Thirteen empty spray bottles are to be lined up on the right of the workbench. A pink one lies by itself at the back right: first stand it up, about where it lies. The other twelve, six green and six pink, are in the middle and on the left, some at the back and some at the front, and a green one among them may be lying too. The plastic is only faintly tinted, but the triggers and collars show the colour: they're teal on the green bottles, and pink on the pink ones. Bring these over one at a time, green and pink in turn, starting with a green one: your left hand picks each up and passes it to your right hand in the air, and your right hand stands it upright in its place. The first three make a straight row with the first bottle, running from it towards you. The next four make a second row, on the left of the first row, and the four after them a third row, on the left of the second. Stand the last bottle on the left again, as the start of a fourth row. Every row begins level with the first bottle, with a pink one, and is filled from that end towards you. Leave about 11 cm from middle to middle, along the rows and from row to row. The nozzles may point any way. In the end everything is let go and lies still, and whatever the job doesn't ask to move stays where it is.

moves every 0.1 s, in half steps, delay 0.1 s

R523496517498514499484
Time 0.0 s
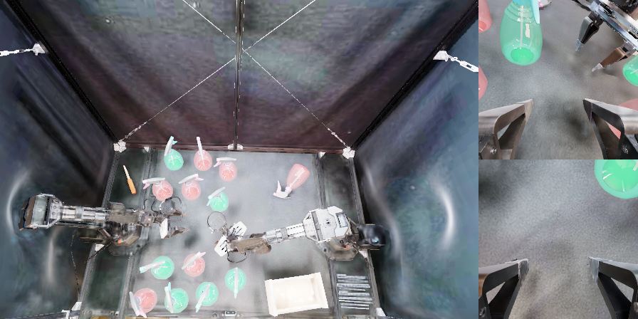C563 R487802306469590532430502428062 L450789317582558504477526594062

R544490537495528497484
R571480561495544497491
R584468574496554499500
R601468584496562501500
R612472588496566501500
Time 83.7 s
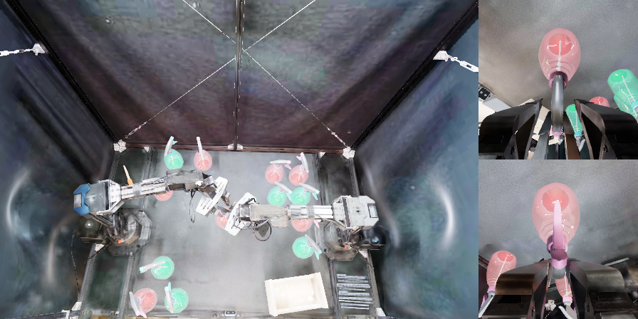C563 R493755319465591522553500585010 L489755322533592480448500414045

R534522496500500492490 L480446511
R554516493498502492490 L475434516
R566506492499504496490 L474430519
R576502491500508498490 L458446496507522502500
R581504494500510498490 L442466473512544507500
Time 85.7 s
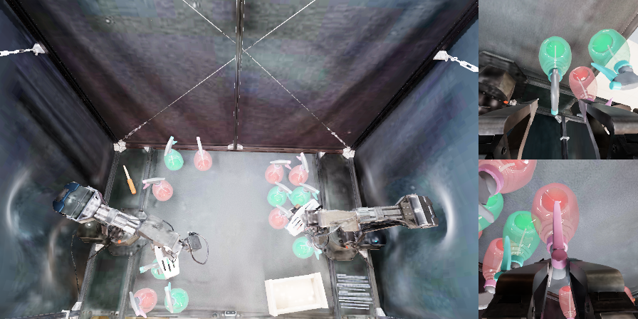C563 R551761319471591528573502569010 L432756274467593486463501593051

R504516501501500494491 L493506504
R502516501501500494491 L495504503
R502514501501500494491 L495504503
R502514501501500494491 L495504503
R502514501501500494491 L495504503
R502514501501500494491 L495504503
R502514501501500494491 L494506501
R502514501501500494491 L497504503
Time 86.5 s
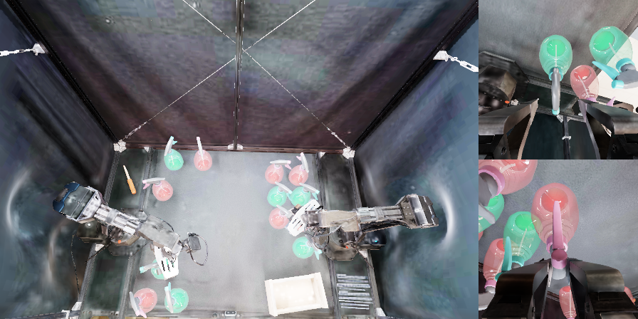C563 R551762319471591528572502569010 L431756274466593486464500593051

R502514501501500494491
R502514501
R502510501
R502506501
hold
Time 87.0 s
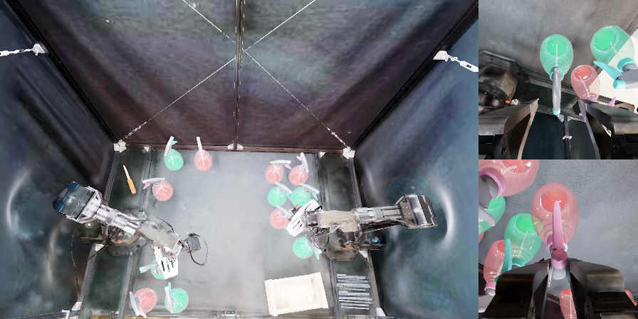C563 R552763319472592528572501569010 L431757274465593486464500593051

hold
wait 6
R498506500 L493514498
R498512499501500504491 L488528495
R498518499 L484544492
R498522499499500504491 L479554489
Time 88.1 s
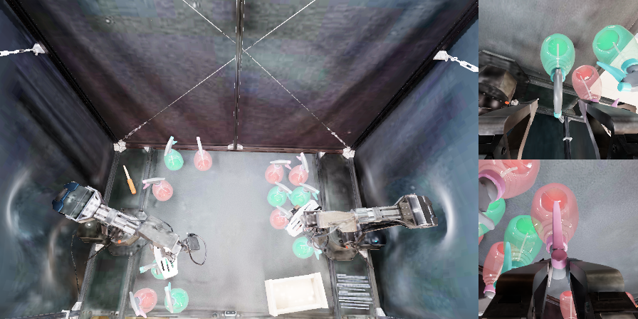C563 R552765319472592528572500569010 L429761274465593487464500593051

R498516499 L479554489
R498510499 L481550490
R500504498 L485536491
L490524494
R500500498499502502533 L495514495500498500460
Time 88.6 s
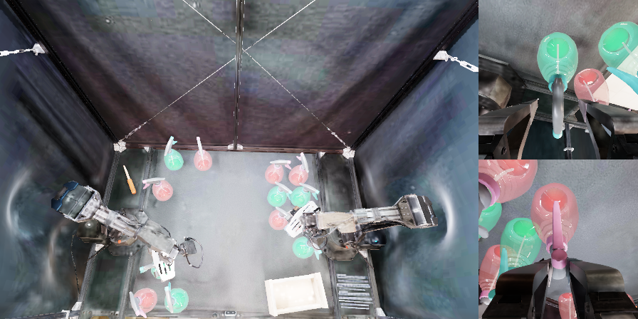C563 R552768319472592528572501569010 L426770273465593487464500593051

R498498499500502502533 L497506497500500500460
R500500498500502502525 L499504496500500502461
R500500500500500500506 L499502496500500502480
L499502496500500502490
L499502496500500500490
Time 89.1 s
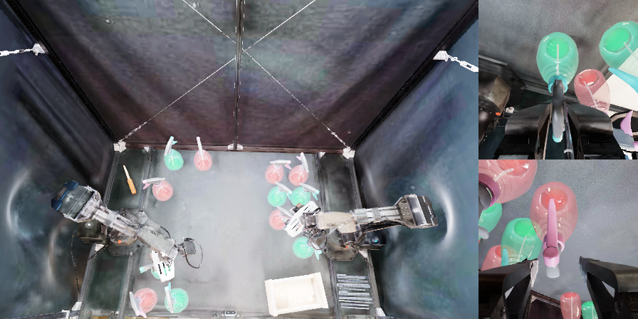C563 R552768319471592528573501569042 L426770273465593487464500593010

L499502496500500500490
R501490496 L499498496
R504484493 L499494496
R507464488 L499478496
R510444481 L501462496
R513430476 L528458505503472497490
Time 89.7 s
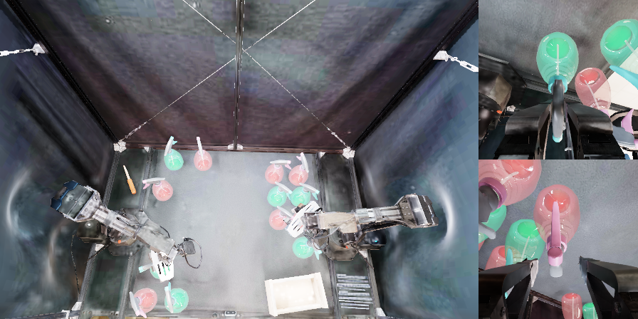C563 R554766318473592529573500569042 L425769273465593487464499593010

R514424474 L553462516509446494490
R483428473499496502500 L584470533512418491490
R454432472500494500500 L603474542514400488490
R417444471499490496500 L620478553512386489490
R395450468501486494500 L627480557510380489490
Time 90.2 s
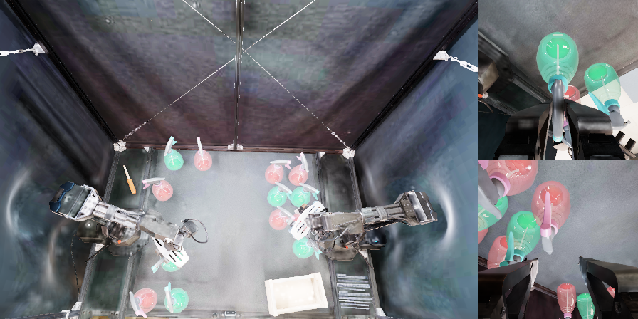C563 R551753314473592528571499570042 L438762279478595479422495562010

R377456469499484496500 L634486566506376492490
R369460469500484498500 L637486569504374491490
R361462472499484502500 L636486574498378490490
R360466475497484505500 L634484574495382489490
R363468480498484507500 L625486574491390490490
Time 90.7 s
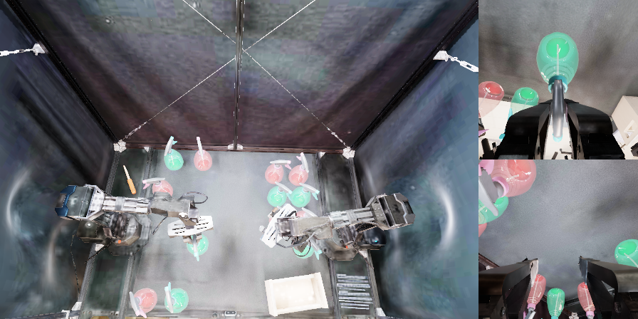C563 R524747307475593525561496579042 L466758294508596474404500471010

R370470481498486509500 L618486570489398488490
R387476487499488511500 L604484561488416486490
R403478489499490511500 L592480554488430486490
R441478494498494509500 L560486533493460489490
R473478498498498509500 L531492517497482495490
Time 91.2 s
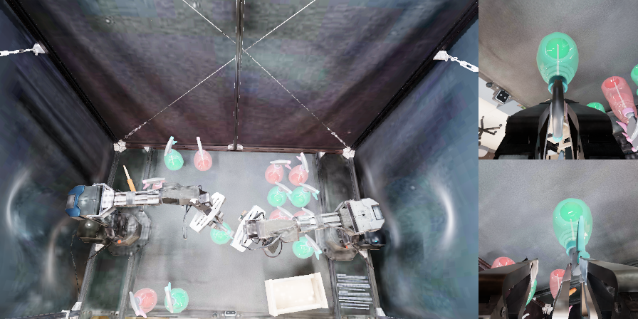C563 R498746304470593521552497585042 L487755308532592480446500416010

R492476500498500507500 L516496506499494496490
R496476501499500506500 L511496503
R498476500499500506500 L509496504
R499476502499500506500 L509498502
R500476502499500506500 L509498502
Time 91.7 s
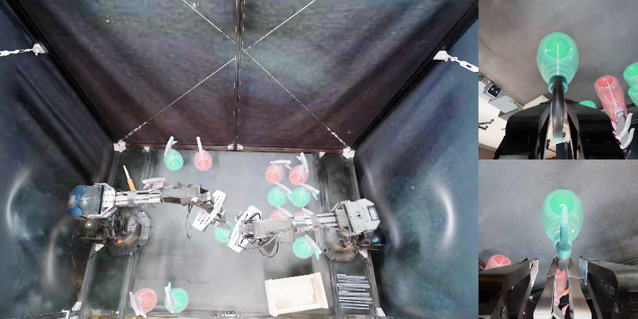C563 R497746304470593521552498585042 L488755309534592480447501415010

R499476502499500506500 L507498502
R500476502499500506500 L507498502
R500476502499502506500 L507498502
R500476502499502506500 L507498502
R500476502499500506500 L507498502
R500476502499500506500 L507498502
R500476502499500506500 L507498502
R499476502499500506500 L505500503
R500476502499500506500
R499476502499502506500
R499476502499502506500
R500476502499502506500 L502498501
R500476502499500506500
R500476502499500506500
R500476502499502506500
R500476502499502506500
R500476502499500506500
R500476500498500507500
R495488503499502506500
R491500506499504504500
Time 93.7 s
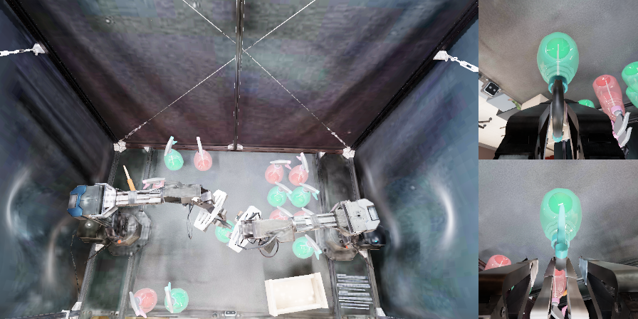C563 R497746304470593521552498585042 L489755309534592480448501415010

R486514510
R486526512500504500500
R487528514
R491526513
R494514510
